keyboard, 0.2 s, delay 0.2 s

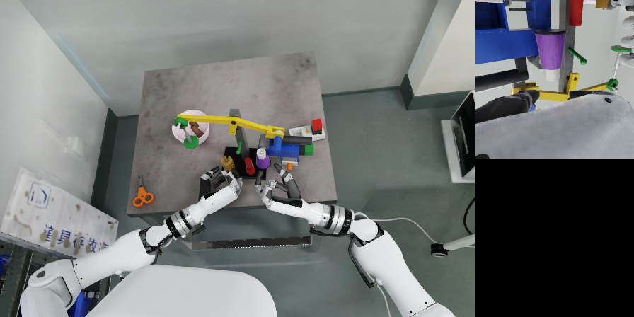R -40 756 359, -38 -5 92, -92 -1 -38, 33, tips -39 123 190, -45 174 208, -50 121 152, -70 125 143, -91 130 136. L -163 841 407, 17 17 97, 98 -1 -17, 36, tips 21 93 202, 22 164 214, 33 118 159, 55 122 155, 77 127 151. Camera 908, -13 88 46, 99 15 0

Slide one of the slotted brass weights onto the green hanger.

R> z5 L> d2 f1 w8 z6
